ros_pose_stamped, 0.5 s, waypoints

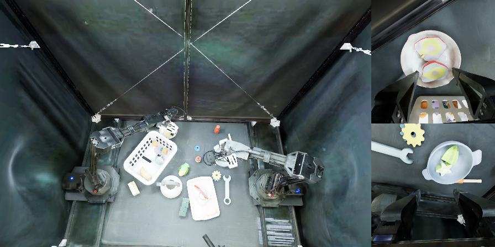R 131 -244 145, 7 -19 -98, 96 28 1, 60. L 325 107 51, 18 -12 -98, -45 -89 2, 60. Camera -228 1 1248, 45 0 -89, 2 -100 1
right_pose: {position: {x: 0.1308, y: -0.2437, z: 0.1446}, orientation: {x: 0.596, y: 0.797, z: -0.057, w: 0.083}}
right_gripper: {position: 0.0601}
left_pose: {position: {x: 0.3251, y: 0.1069, z: 0.0513}, orientation: {x: 0.967, y: -0.231, z: 0.100, w: 0.036}}
left_gripper: {position: 0.0602}

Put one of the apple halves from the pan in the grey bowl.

right_pose: {position: {x: 0.0533, y: -0.2476, z: 0.1989}, orientation: {x: 0.649, y: 0.761, z: -0.014, w: 0.023}}
right_gripper: {position: 0.0608}
left_pose: {position: {x: 0.3293, y: 0.1079, z: 0.0315}, orientation: {x: 0.968, y: -0.226, z: 0.097, w: 0.041}}
left_gripper: {position: 0.0611}
